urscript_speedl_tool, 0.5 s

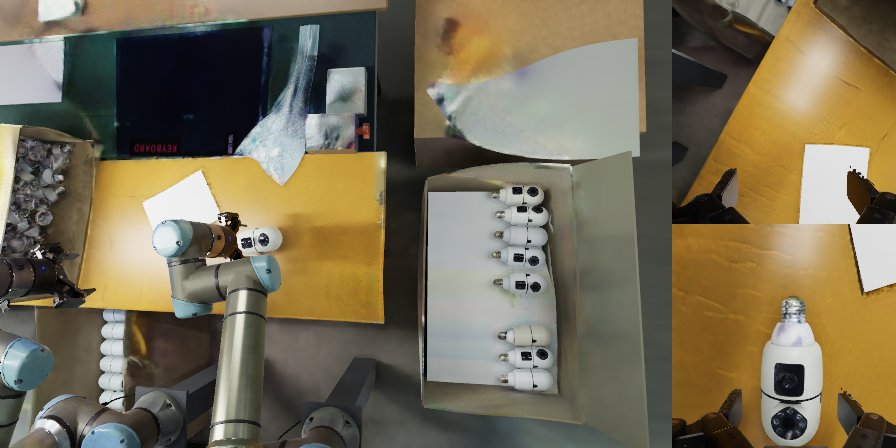R -453 1095 28, 9 100 1, -16 0 99, 79. L -767 903 -48, 1 100 0, -48 0 88, 87. Camera 1192, -19 98 6, 98 19 0

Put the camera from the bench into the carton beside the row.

speedl(in_tool([-0.002, 0.006, 0.040, 0.00, 0.00, 0.00]), a=5) # right
rq_move(0) # right
speedl(in_tool([0.000, 0.000, 0.000, 0.00, 0.00, 0.00]), a=5) # left
rq_move(1) # left
